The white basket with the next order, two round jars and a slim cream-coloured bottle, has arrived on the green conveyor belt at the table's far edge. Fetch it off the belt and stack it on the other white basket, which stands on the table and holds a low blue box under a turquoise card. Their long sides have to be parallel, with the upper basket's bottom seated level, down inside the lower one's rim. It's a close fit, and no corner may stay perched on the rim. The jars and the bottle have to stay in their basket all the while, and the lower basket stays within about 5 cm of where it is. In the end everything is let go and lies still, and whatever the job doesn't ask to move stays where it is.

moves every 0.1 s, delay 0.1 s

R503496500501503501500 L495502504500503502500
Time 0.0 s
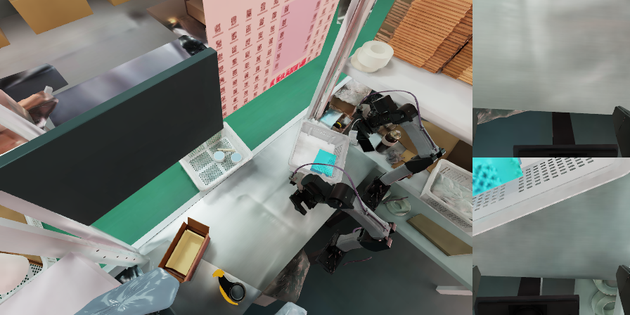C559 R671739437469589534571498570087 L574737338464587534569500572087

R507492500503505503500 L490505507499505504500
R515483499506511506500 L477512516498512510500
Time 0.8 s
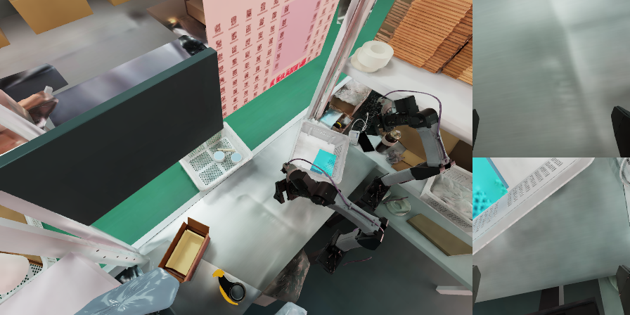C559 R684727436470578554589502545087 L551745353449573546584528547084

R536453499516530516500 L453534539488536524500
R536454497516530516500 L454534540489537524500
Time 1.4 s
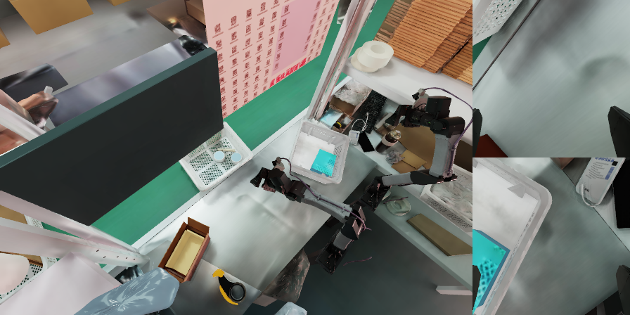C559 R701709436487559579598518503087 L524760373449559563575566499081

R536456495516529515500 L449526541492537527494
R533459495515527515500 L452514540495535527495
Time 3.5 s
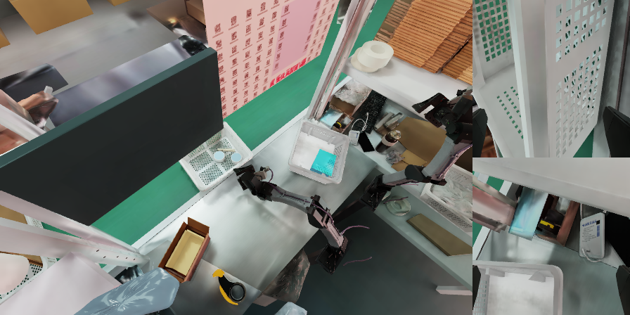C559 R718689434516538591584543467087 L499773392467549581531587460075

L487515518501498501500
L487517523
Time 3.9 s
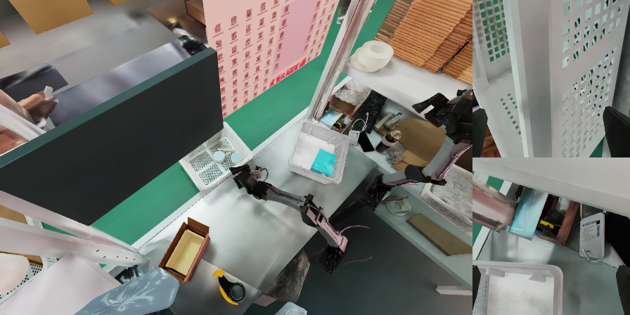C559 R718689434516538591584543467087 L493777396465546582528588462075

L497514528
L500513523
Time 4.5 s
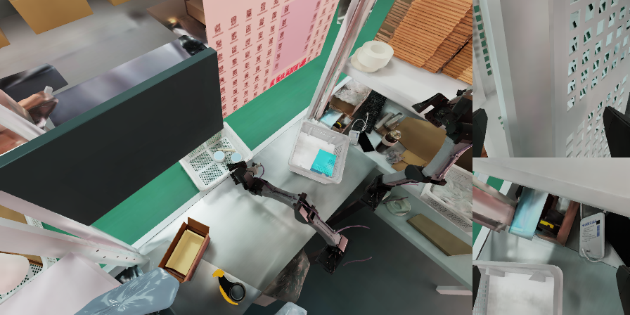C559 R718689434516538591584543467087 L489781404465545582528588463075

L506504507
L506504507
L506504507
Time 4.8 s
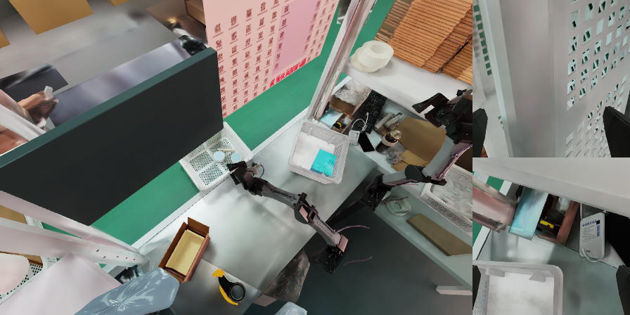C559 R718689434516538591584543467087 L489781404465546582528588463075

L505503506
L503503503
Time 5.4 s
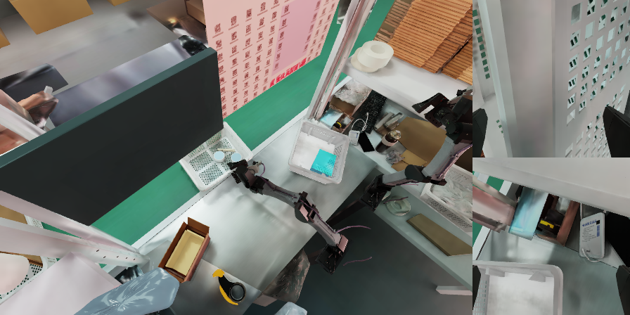C559 R718689434516538591584543467087 L490782406464546581529588463075

L500502499
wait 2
L500501499500500499492
L500501499500500499492
L500500500501500500485
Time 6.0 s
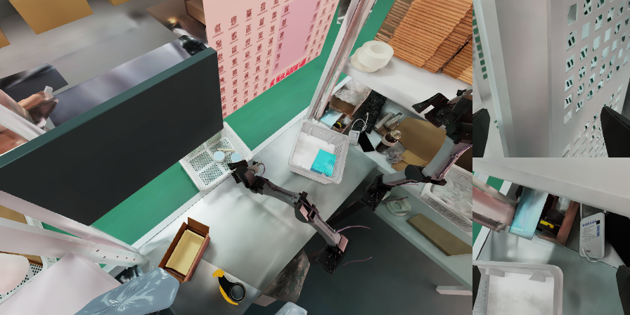C559 R718689434516538591584543467087 L491782406465547581530588462069

L500500500501500500485
L500500500501501500485
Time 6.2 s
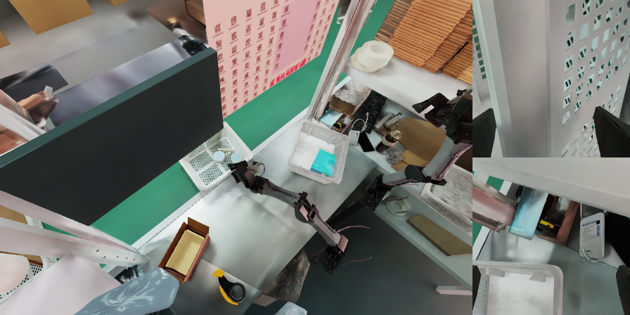C559 R718689434516538591584543467087 L491782406465547581530588462059

L501501500500501500485
L501500501500501500485
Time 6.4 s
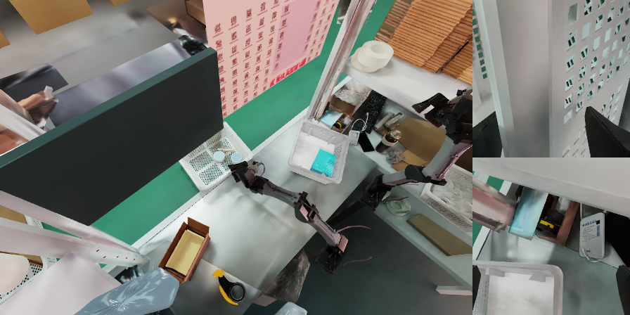C559 R718689434516538591584543467087 L491782406465547581530588463048

L501499501500501500485
L501498501500501501485
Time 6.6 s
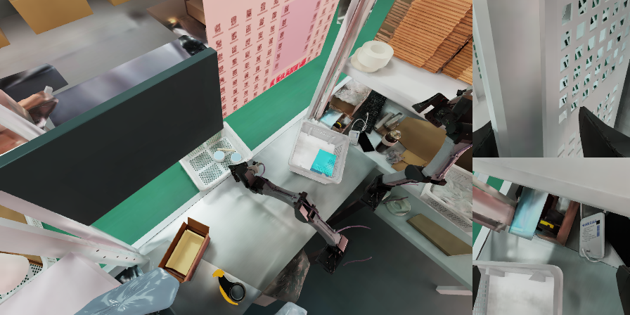C559 R718689434516538591584543467087 L491783406465547581531587463043

L501498501500501501485
L500497501500501501492
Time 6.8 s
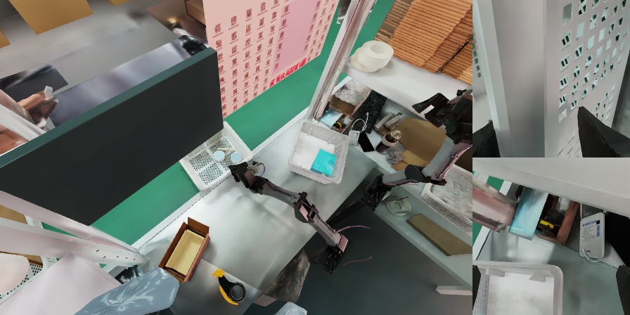C559 R718689434516538591584543467087 L491783406465547581531587463042

L500498501500501501492
L501494500500501501492
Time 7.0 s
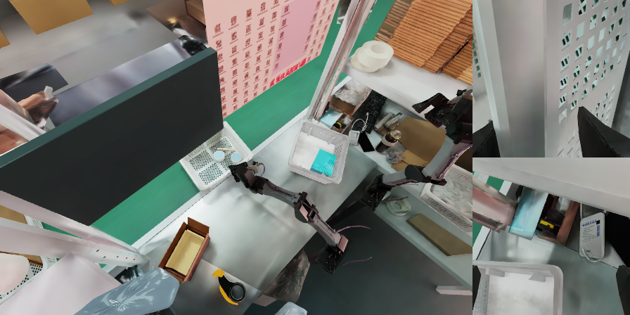C559 R718689434516538591584543467087 L491783406465547581531587463042

L502490500
L504483498499500500490
L507475497498500499490
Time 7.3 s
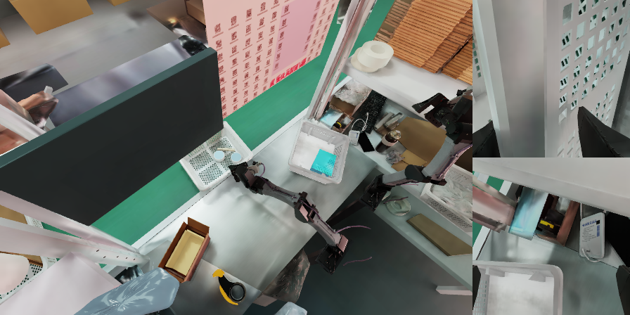C559 R718689434516538591584543467087 L491783406465548581532587462041

L515472492496499498485
L521469487495497497485
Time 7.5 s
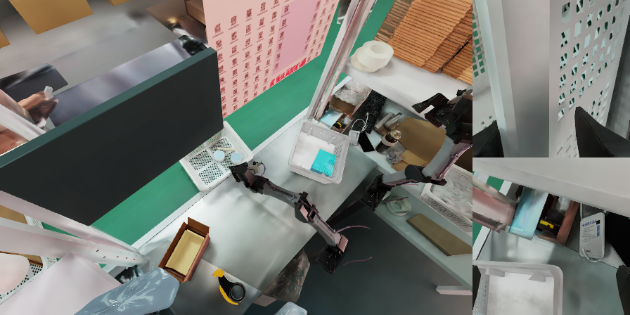C559 R718689434516538591584543467087 L492783404466551579534585460036

L529470483493496496485
L535469481492495495485
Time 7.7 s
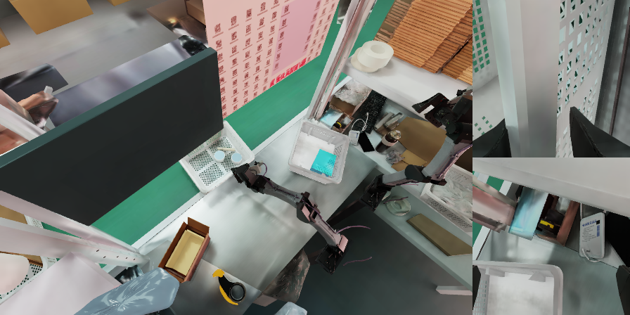C559 R718689434516538591584543467087 L495783402468556576539581456030

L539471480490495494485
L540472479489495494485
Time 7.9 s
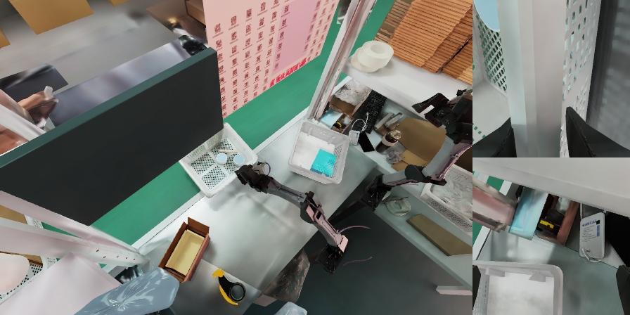C559 R718689434516538591584543467087 L501783398470563571545575452024

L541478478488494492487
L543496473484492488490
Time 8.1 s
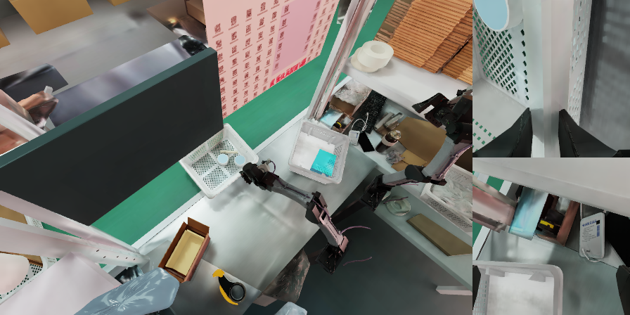C559 R718689434516538591584543467087 L508776396471567568547572449013

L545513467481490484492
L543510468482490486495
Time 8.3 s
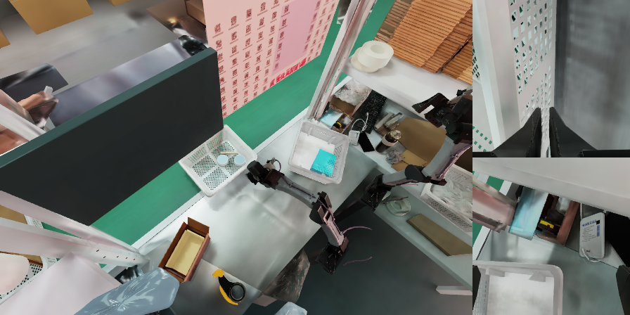C559 R718689434516538591584543467087 L516779391477577560555561443002

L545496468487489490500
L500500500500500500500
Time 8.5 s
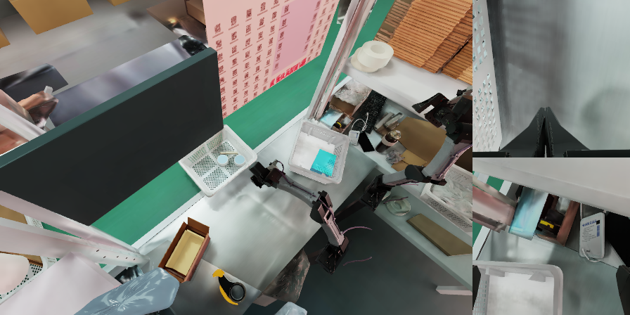C559 R718689434516538591584543467087 L524785386484585550563547439000

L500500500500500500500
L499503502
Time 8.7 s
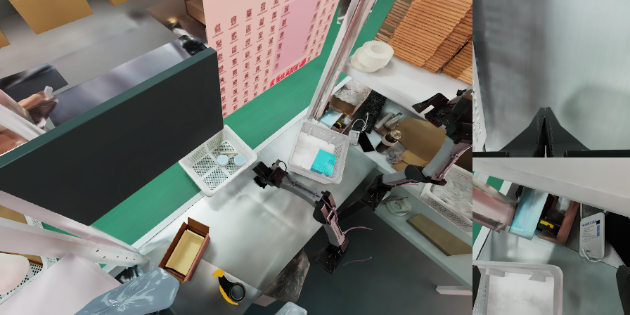C559 R718689434516538591584543467087 L526784386484586549564547439000

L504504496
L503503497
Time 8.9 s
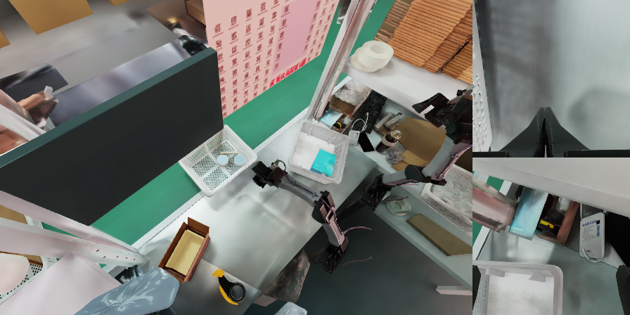C559 R718689434516538591584543467087 L525784387484585549564547439000

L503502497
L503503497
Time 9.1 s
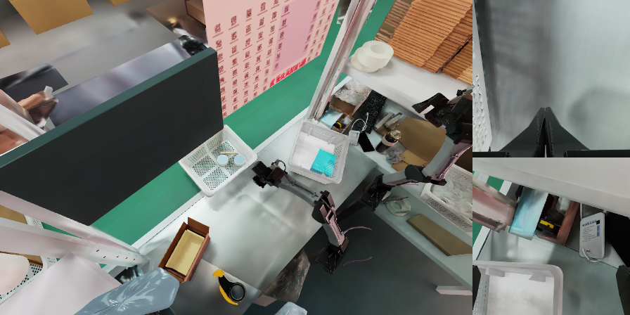C559 R718689434516538591584543467087 L526784387485586549564547439000

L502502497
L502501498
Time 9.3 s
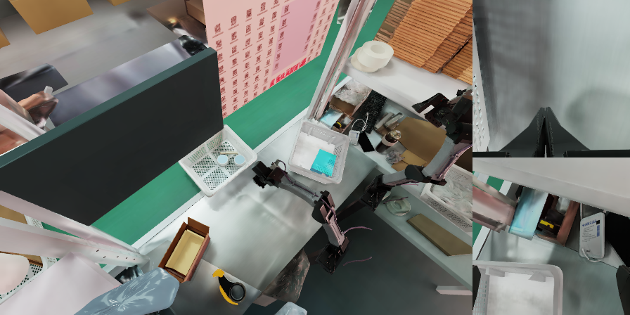C559 R718689434516538591584543467087 L526784386485586549564546439000

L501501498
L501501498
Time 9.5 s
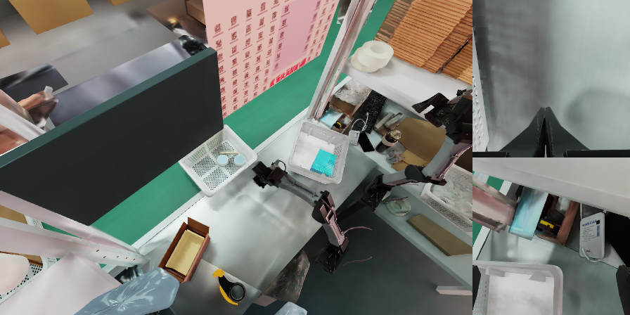C559 R718689434516538591584543467087 L526785386485586549564546439000

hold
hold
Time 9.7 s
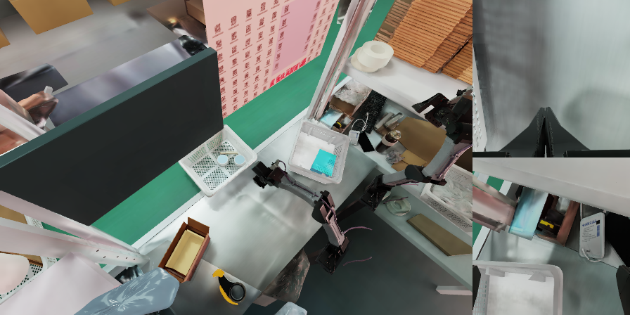C559 R718689434516538591584543467087 L526785386486586548565545439000

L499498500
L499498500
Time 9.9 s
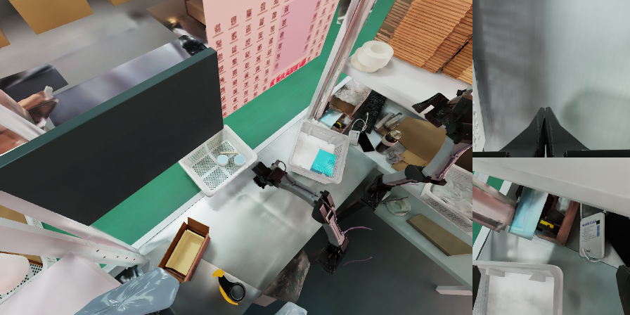C559 R718689434516538591584543467087 L526785386486586548565545438000

L499498500
L499498500
L499498500
L499498500
L499498500
L499498500
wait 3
L496496500502501502514
L492493500504501503508
L483487499508503505517
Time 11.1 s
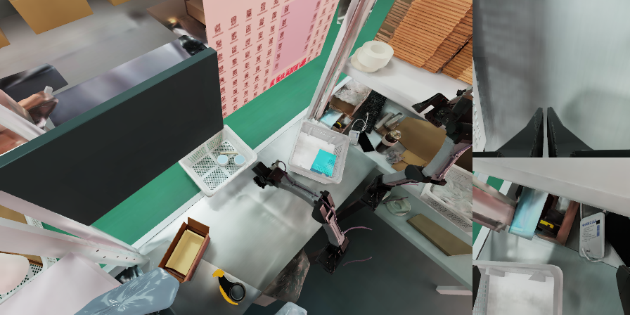C559 R718689434516538591584543467087 L526785386485586549564546438006

L477483497512504506510
L473478496515506507523
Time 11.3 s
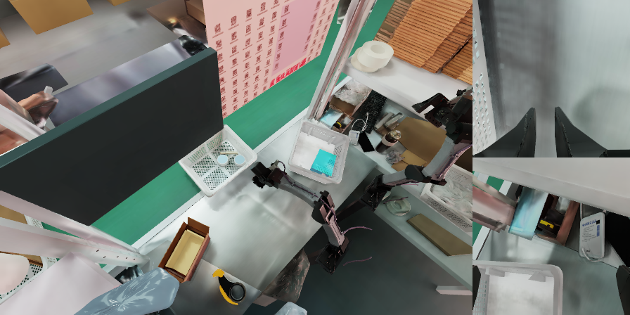C559 R718689434516538591584543467087 L523784386483584552562550439015

L473476497516508508517
L475472500517509508525
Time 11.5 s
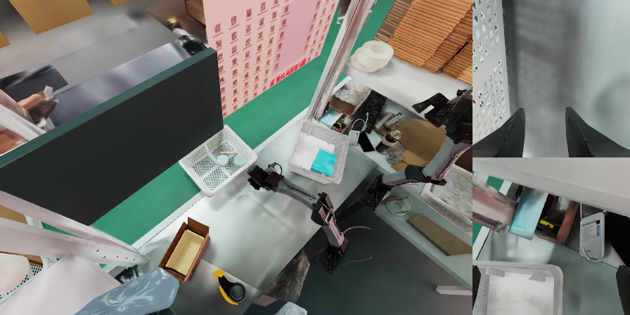C559 R718689434516538591584543467087 L517782385480579558559557442030

L476471501517510508517
L477473504517510508523
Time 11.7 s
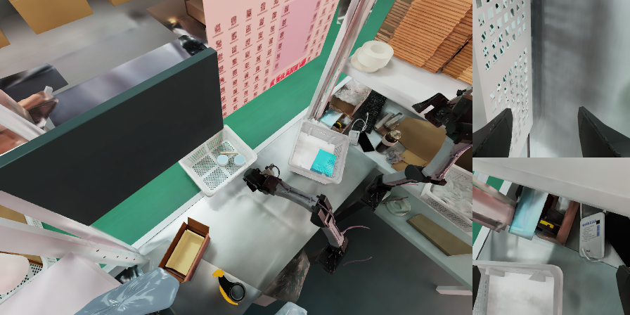C559 R718689434516538591584543467087 L512779384479574564554563445046

L475473507517509509514
L478485518514508507512
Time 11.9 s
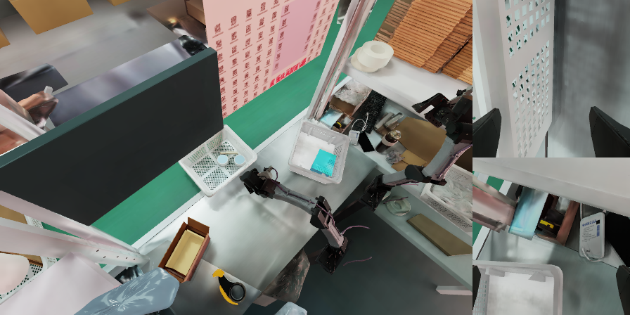C559 R718689434516538591584543467087 L508775384477567570549570448060

L482500525511507504505
L488518532506505500500
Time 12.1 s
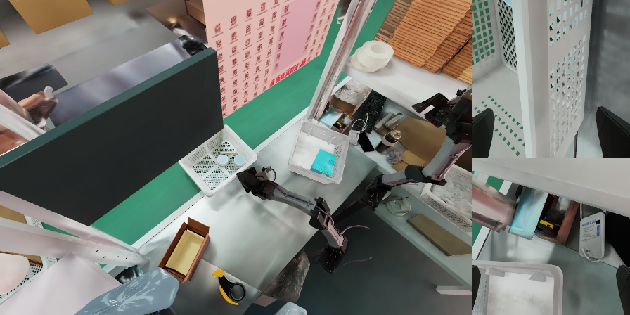C559 R718689434516538591584543467087 L504771386476561576543577452067

L491527535503503498500
L493524535503502498500
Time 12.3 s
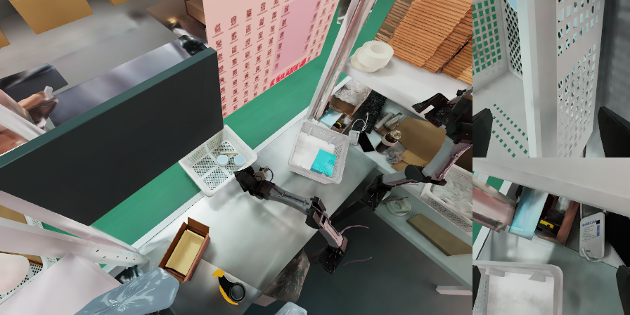C559 R718689434516538591584543467087 L501774389477559577542578453068

L496520536503502499500
L497514529
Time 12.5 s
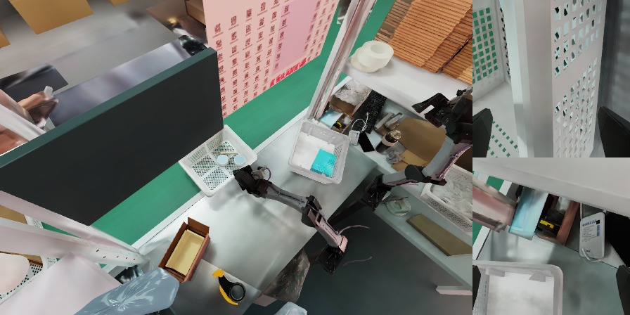C559 R718689434516538591584543467087 L500778393478559578542578453068

L496510522
L496506514
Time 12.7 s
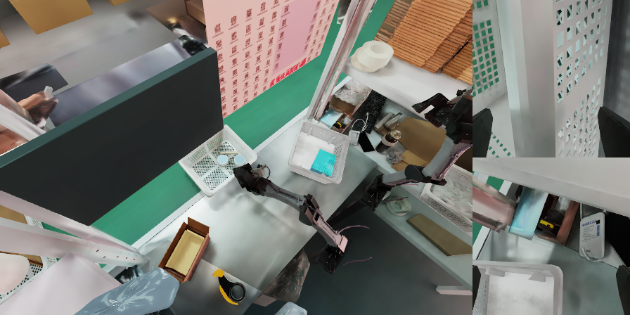C559 R718689434516538591584543467087 L499780397479558579541578453068

L498504509
L499504507
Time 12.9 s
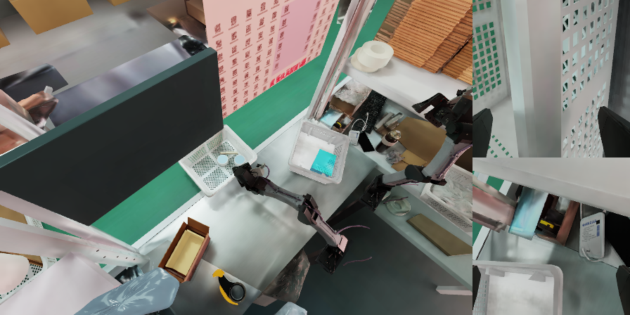C559 R718689434516538591584543467087 L499780398479558579541579454068

L500505507
L500505507
L500505507
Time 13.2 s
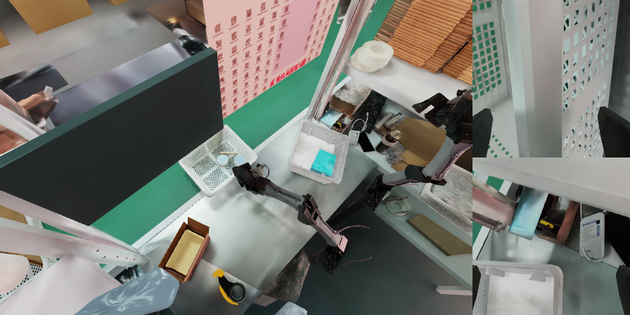C559 R718689434516538591584543467087 L499780398479558579541579454068

L500504507
L500503505
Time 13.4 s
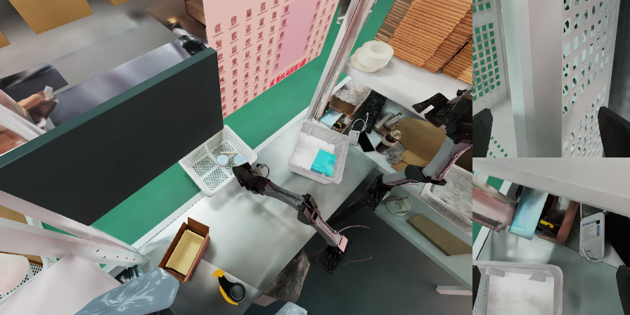C559 R718689434516538591584543467087 L499781399479558579542578454068

L499501502
hold
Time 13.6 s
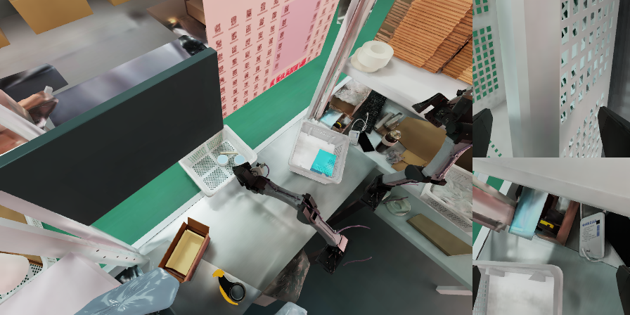C559 R718689434516538591584543467087 L499782400479558579542578454068

hold
hold
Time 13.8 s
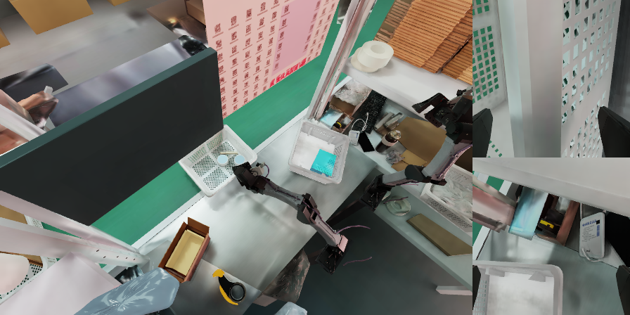C559 R718689434516538591584543467087 L499782400479557579542578454068

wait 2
L500500499500500500492
L500500499500500500492
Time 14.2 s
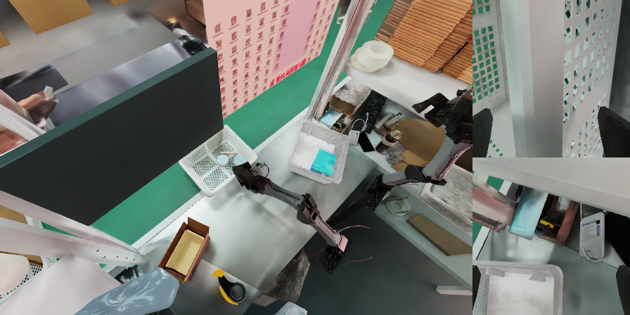C559 R718689434516538591584543467087 L499782400479557579542578454067

L500501499499500500485
L500501499499500500485
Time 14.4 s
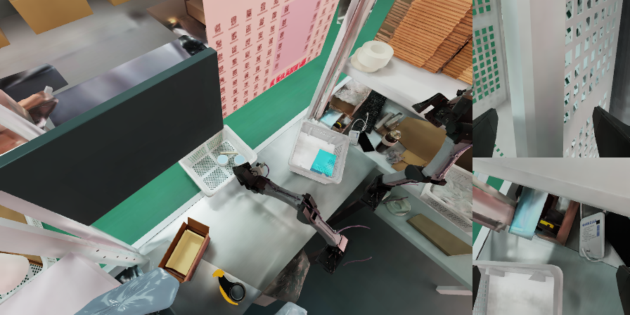C559 R718689434516538591584543467087 L499781400479557579542579454059

L500500499500500500485
L500501499500500500485
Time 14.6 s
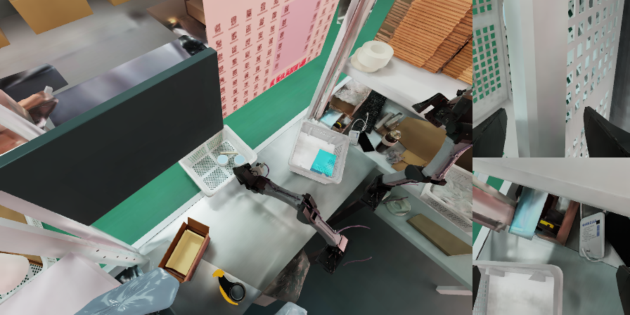C559 R718689434516538591584543467087 L498781400479557579542579455047

L501501500500500500485
L501499500500500500485
